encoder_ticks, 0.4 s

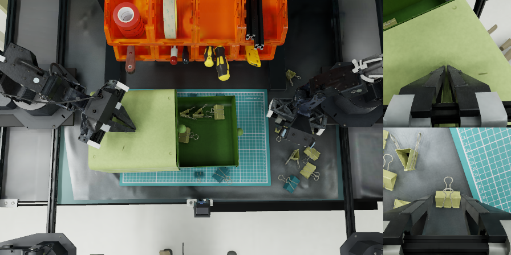R joints 13 -16 58 28 39 -76, -113 -251 59, -32 12 -94, 36 93 0, 36. L joints -24 -33 43 0 32 -1, -138 164 237, -31 -68 -67, -91 41 0, 0. Camera -275 24 1008, 18 0 -98, -1 -100 0
2200,1868,2703,2362,2495,1187,36,1770,1675,2539,2052,2414,2036,0

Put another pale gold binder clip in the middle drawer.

2210,1896,2710,2380,2460,1182,31,1767,1680,2544,2058,2427,2031,0
